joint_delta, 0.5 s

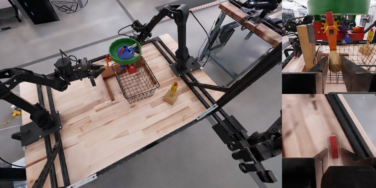R joints -62 107 54 -9 -22 -35, 325 -219 19, 21 52 -83, 93 -37 1, 20. L joints 28 90 27 58 30 3, 109 62 181, -4 -100 -9, -100 4 -2, 19. Camera -445 102 774, 44 -23 -87, -46 -89 1

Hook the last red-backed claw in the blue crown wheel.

R506511499515502506499 L500500500500500500481
